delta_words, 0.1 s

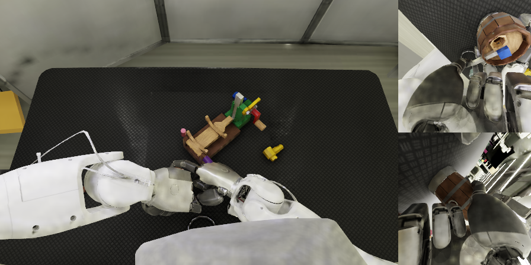R -53 730 177, -84 50 -19, 22 0 -97, 82, tips -53 -51 202, -51 -148 201, -18 -77 99, 1 -78 93, 19 -85 82. L -44 673 114, 2 100 1, 96 -2 27, 7, tips -41 90 191, -41 104 192, -21 74 101, -1 77 95, 18 83 84. Camera 786, 0 91 42, 100 0 0

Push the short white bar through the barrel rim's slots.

R close 43t500500500 L left 1 away 5 tipaway 0 close 7t500500500i500501500l500500500
